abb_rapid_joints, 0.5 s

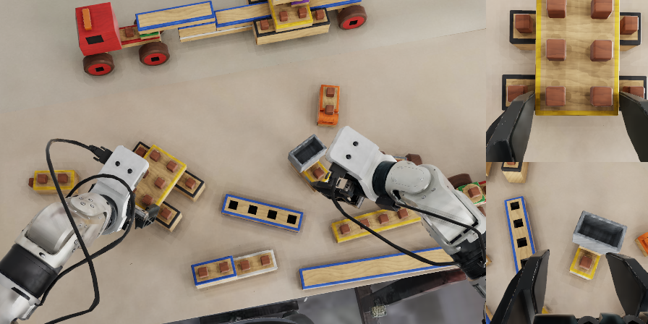R joints -46 -76 30 -14 61 44 30, 317 -129 106, 40 57 -72, 83 -56 1, 47. L joints -77 75 -69 -8 -90 55 0, 315 154 63, 39 -31 -87, -62 -78 0, 63. Camera 70 17 929, 31 -3 -95, -10 -100 0
T_ROB_R: MoveAbsJ [-45.6,-76.0,30.4,-13.6,60.7,44.1,29.9], vmax, fine, tool0;
T_ROB_R: g_MoveTo 46.9;
T_ROB_L: MoveAbsJ [-77.0,74.9,-69.1,-8.4,-90.0,54.8,0.3], vmax, fine, tool0;
T_ROB_L: g_MoveTo 63.0;

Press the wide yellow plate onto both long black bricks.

T_ROB_R: g_MoveTo 47.5;
T_ROB_L: MoveAbsJ [-78.0,74.7,-69.1,-8.6,-91.1,56.0,1.1], vmax, fine, tool0;
T_ROB_L: g_MoveTo 21.3;
